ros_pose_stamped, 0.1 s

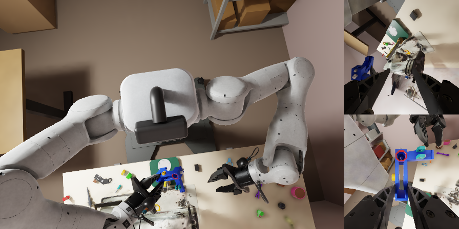R 224 -36 277, -46 67 -58, 89 33 -32, 26. L 281 155 262, 25 -76 -60, 73 56 -40, 60. Camera 113 18 1047, -16 2 -99, 14 99 0
right_pose: {position: {x: 0.2243, y: -0.0358, z: 0.2767}, orientation: {x: -0.564, y: -0.688, z: -0.127, w: 0.439}}
right_gripper: {position: 0.0260}
left_pose: {position: {x: 0.2811, y: 0.1546, z: 0.2615}, orientation: {x: 0.319, y: 0.837, z: -0.346, w: 0.280}}
left_gripper: {position: 0.0596}

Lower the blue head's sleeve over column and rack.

right_pose: {position: {x: 0.2145, y: -0.0377, z: 0.2701}, orientation: {x: -0.458, y: -0.790, z: -0.103, w: 0.394}}
right_gripper: {position: 0.0000}
left_pose: {position: {x: 0.2811, y: 0.1546, z: 0.2615}, orientation: {x: 0.318, y: 0.837, z: -0.346, w: 0.279}}
